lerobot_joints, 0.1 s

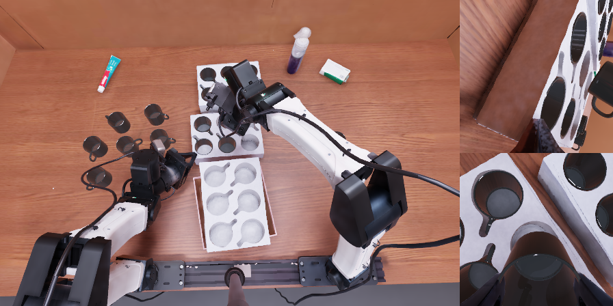R joints 32 114 93 -42 -5 -29, 408 18 127, 33 31 -89, 86 -49 15, 47. L joints -8 84 18 29 27 -71, 313 131 66, 65 -54 -53, 40 -35 85, 0. Camera 64 30 795, 33 -1 -94, -2 -100 0
{"right_j1.pos": 32.0, "right_j2.pos": 114.0, "right_j3.pos": 93.1, "right_j4.pos": -42.1, "right_j5.pos": -5.2, "right_j6.pos": -29.2, "right_grip.pos": 52, "left_j1.pos": -7.7, "left_j2.pos": 83.9, "left_j3.pos": 18.0, "left_j4.pos": 29.3, "left_j5.pos": 26.7, "left_j6.pos": -71.2, "left_grip.pos": 0}

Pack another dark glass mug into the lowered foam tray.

{"right_j1.pos": 32.2, "right_j2.pos": 116.3, "right_j3.pos": 96.6, "right_j4.pos": -43.7, "right_j5.pos": -5.2, "right_j6.pos": -30.3, "right_grip.pos": 40, "left_j1.pos": -7.8, "left_j2.pos": 83.8, "left_j3.pos": 18.2, "left_j4.pos": 27.3, "left_j5.pos": 26.2, "left_j6.pos": -71.2, "left_grip.pos": 0}
